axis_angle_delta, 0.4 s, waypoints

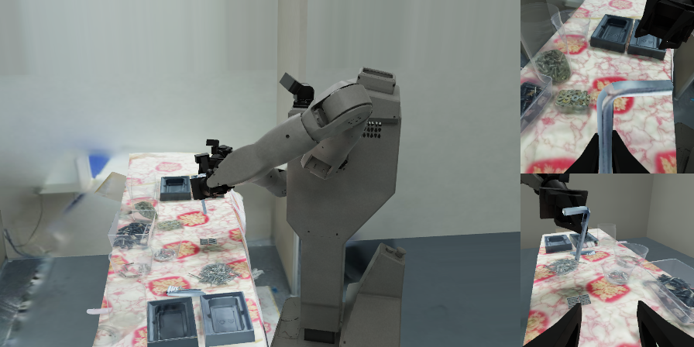R 417 171 162, 2 100 -1, 100 -2 0, 44. L 370 371 185, 50 -74 -44, -82 -58 4, 10. Base. Head 22 56. Camera -177 2013 866, 20 -92 -34, -98 -21 0

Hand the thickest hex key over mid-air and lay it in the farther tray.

right position: -0.7 0.3 0.1; rotation: 0.17 0.05 0.98 2.0; gripper: 4.5
left position: 1.7 -6.6 1.2; rotation: -0.65 -0.36 -0.68 19.3; gripper: 0.5
base: 0.0 0.0 0.0
